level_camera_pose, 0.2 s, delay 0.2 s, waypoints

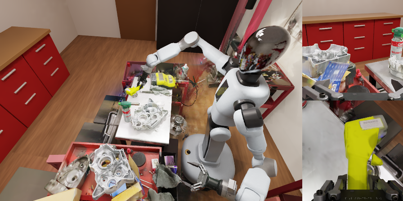R -118 990 1022, -44 87 -23, -63 -12 76, 34. L 173 844 246, -83 27 48, 50 1 87, 102. Camera 1100, 0 75 66, 100 0 0
R471748505456587477437488576034 L543711311417527548550501587102

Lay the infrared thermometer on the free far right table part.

R469748508451587491462488592000
